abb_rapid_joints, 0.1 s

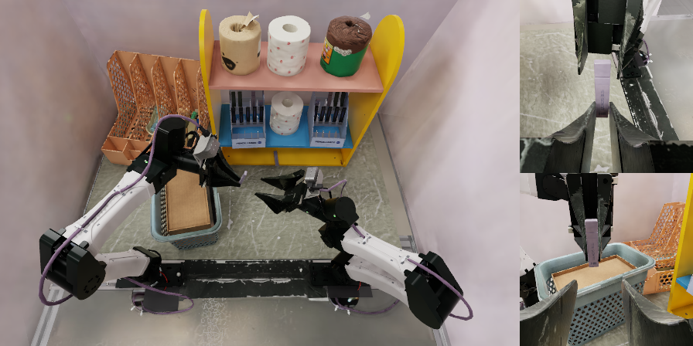R joints 40 52 15 62 -28 17, 171 -43 289, 30 87 38, 95 -30 -6, 46. L joints -28 70 60 -12 74 18, 184 27 302, -22 -97 -11, -97 22 6, 13. Camera -178 -8 951, 51 -3 -86, -1 -100 3
T_ROB_R: MoveAbsJ [40.0,51.6,15.0,62.0,-28.4,17.0], vmax, fine, tool0;
T_ROB_R: g_MoveTo 46.1;
T_ROB_L: MoveAbsJ [-28.4,70.1,60.3,-12.3,74.3,18.1], vmax, fine, tool0;
T_ROB_L: g_MoveTo 12.6;

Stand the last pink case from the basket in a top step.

T_ROB_R: MoveAbsJ [40.1,51.5,16.9,63.3,-28.8,18.3], vmax, fine, tool0;
T_ROB_L: g_MoveTo 0.0;
